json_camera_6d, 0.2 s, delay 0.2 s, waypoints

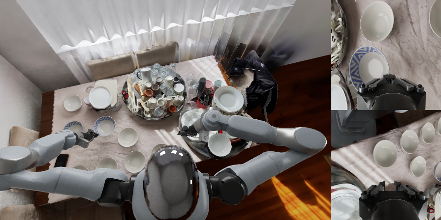R 88 148 1052, -46 34 82, -87 -33 -35, 24. L -457 169 1213, 23 4 97, -39 92 5, 2. Camera 1266, -2 -46 -89
{"right": {"position": [0.088, 0.148, 1.052], "rotation": [-0.155, 0.881, -0.448, -0.874, -0.334, -0.354], "gripper": 0.024}, "left": {"position": [-0.457, 0.169, 1.213], "rotation": [0.894, 0.386, -0.225, -0.386, 0.921, 0.050], "gripper": 0.002}}

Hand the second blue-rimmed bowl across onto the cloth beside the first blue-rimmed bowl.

{"right": {"position": [0.088, 0.147, 1.053], "rotation": [-0.156, 0.879, -0.450, -0.871, -0.337, -0.357], "gripper": 0.024}, "left": {"position": [-0.515, 0.181, 1.260], "rotation": [0.938, 0.299, -0.173, -0.299, 0.954, 0.028], "gripper": 0.000}}
